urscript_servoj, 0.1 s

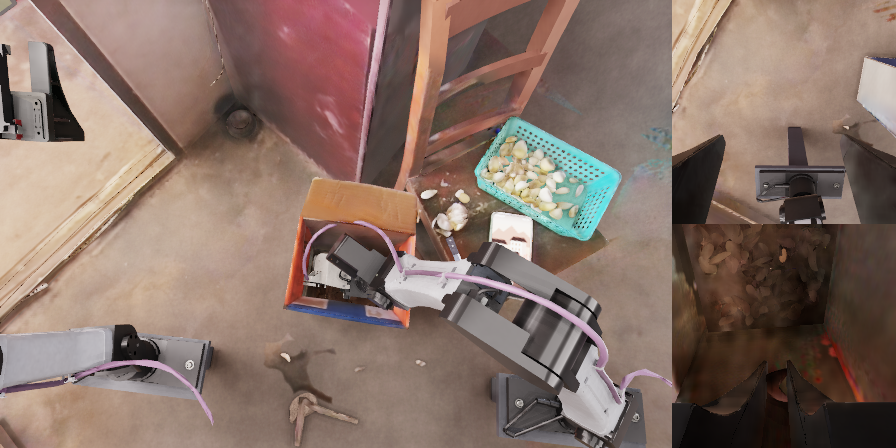R joints 62 132 65 -7 0 -28, 196 -33 -126, 13 23 -96, 99 -3 12, 14. L joints 11 86 110 -87 5 9, 280 407 309, 46 0 -89, 1 -100 1, 87. Camera 67 -1 735, 27 7 -96, 10 -99 -4
servoj([1.0754, 2.3107, 1.1321, -0.1243, -0.0028, -0.4820]) # right
rq_move(215) # right
servoj([0.1953, 1.5076, 1.9192, -1.5115, 0.0889, 0.1645]) # left
rq_move(0) # left

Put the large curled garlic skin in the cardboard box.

servoj([1.0751, 2.3948, 1.1993, -0.1817, 0.0345, -0.4646]) # right
rq_move(234) # right
